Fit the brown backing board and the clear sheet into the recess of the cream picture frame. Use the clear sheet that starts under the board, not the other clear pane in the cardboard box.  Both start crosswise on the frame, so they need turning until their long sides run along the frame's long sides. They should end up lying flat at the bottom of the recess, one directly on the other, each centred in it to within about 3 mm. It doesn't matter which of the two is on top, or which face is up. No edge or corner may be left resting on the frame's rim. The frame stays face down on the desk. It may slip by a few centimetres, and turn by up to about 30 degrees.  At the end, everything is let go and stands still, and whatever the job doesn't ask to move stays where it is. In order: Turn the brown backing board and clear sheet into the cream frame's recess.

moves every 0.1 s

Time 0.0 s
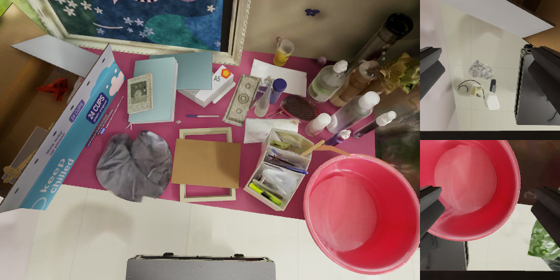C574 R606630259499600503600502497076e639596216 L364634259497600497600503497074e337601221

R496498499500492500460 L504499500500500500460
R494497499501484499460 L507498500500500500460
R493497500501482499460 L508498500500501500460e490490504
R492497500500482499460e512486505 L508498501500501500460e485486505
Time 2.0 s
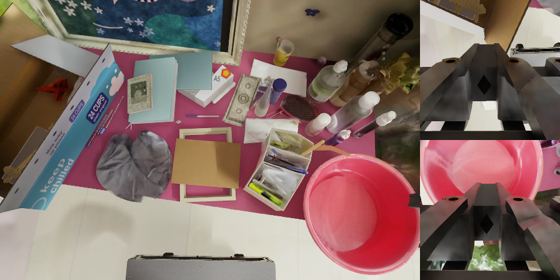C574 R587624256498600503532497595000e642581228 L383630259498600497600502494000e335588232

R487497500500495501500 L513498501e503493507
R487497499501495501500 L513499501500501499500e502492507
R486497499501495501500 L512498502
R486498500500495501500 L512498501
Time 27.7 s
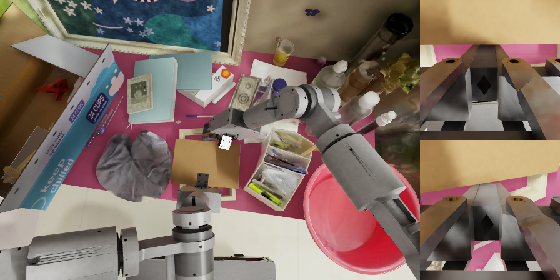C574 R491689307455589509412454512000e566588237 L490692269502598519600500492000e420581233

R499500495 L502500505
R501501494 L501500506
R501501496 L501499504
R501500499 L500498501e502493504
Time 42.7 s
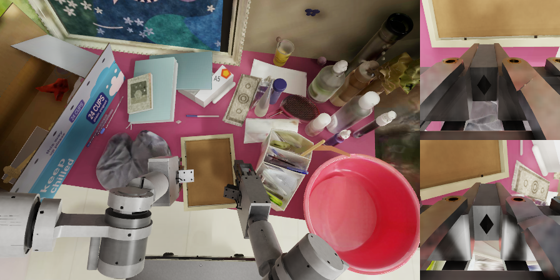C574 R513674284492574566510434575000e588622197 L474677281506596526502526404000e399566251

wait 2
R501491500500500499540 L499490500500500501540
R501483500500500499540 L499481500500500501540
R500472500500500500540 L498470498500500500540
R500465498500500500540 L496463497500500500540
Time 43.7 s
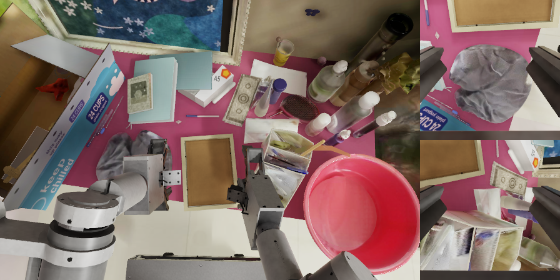C574 R514653280493575566509434575073e585620202 L469654276505596526502526403072e391555256

R500490494 L492493494
R500497498 L498498499
hold
hold
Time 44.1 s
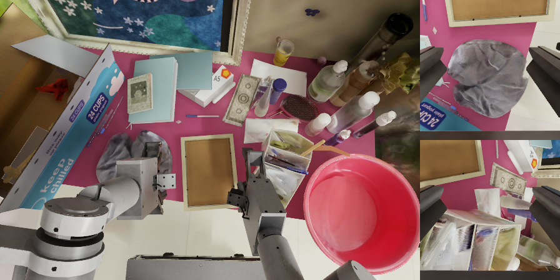C574 R514651279492575566509434575073e584620202 L467654275505597526502525403072e389555256

hold
hold
hold
hold
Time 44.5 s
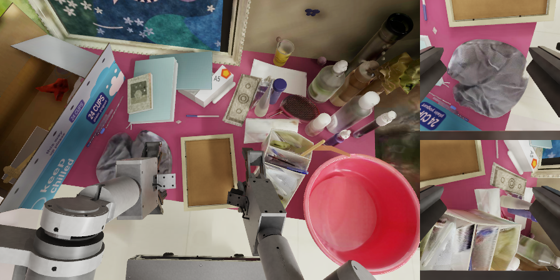C574 R514651279492575566509434575073e584620202 L467653275505597526502525403072e389555256

hold
hold
hold
hold
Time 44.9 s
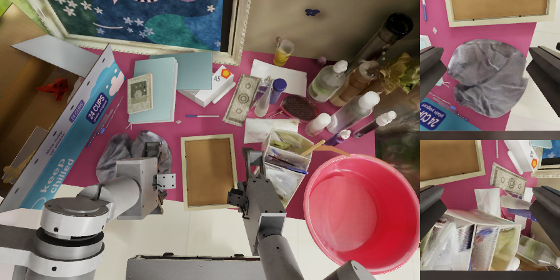C574 R514651279492575566509434575073e584620202 L467653275505597526502525403072e389555256

hold
hold
hold
hold
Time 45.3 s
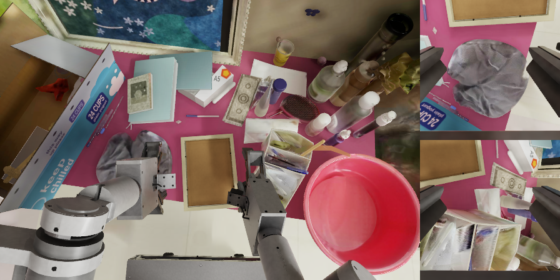C574 R514651279493575566509434575073e584620202 L467653275505597526502525403072e389555256

done
